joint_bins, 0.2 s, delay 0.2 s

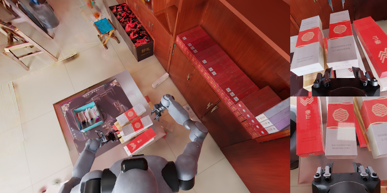R joints -16 59 -33 60 -8 3 -75, 476 -138 143, -14 40 -90, 94 34 0, 53. L joints 75 -47 -14 -93 4 1 40, 360 172 140, 35 -63 -69, -93 -33 -18, 53. Camera 45 -45 1581, 41 -3 -91, -11 -99 -2

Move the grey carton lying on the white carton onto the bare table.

126 131 127 131 127 123 130 149 123 122 132 130 132 131 127 148
